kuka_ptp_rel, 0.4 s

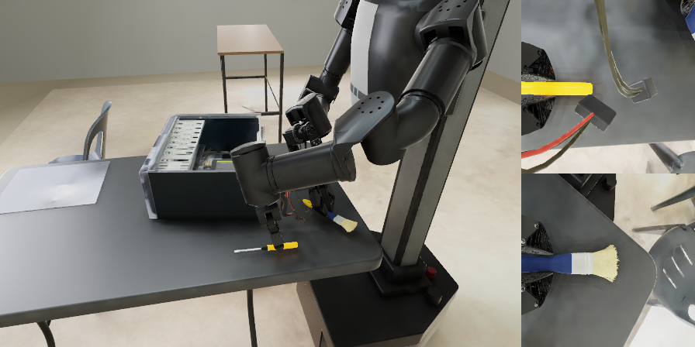R joints -21 -12 66 -104 39 33 81, 201 133 37, -29 41 -86, 82 57 -1, 20. L joints -64 38 -85 -62 -33 -63 -65, 375 233 26, -25 1 -97, 3 100 0, 15. Camera 549 900 709, -15 -82 -55, -98 18 0

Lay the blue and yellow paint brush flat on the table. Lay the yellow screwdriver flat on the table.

R: PTP_REL {A1 -2.32, A2 3.76, A3 1.83, A4 5.05, A5 -0.54, A6 -1.57, A7 -0.46}
R: GRIP(0.2)
L: PTP_REL {A1 0.20, A2 -0.58, A3 -0.08, A4 1.11, A5 -1.16, A6 -0.30, A7 1.17}
L: GRIP(0.0)
